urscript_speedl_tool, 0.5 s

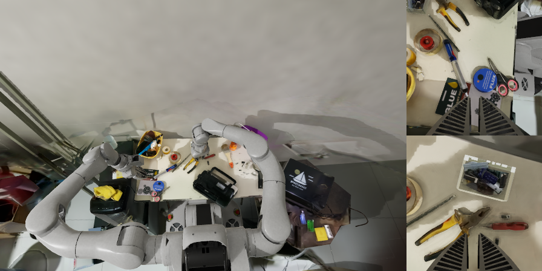R -44 1247 615, -4 100 8, 95 1 31, 17. L -348 1170 473, 32 95 6, 18 0 -98, 13. Camera 1302, -2 85 53, 100 2 0

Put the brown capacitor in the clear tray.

speedl(in_tool([-0.030, 0.057, 0.012, -0.02, -0.10, 0.12]), a=5) # right
rq_move(218) # right
speedl(in_tool([0.000, 0.000, 0.000, 0.00, 0.00, 0.00]), a=5) # left
rq_move(226) # left
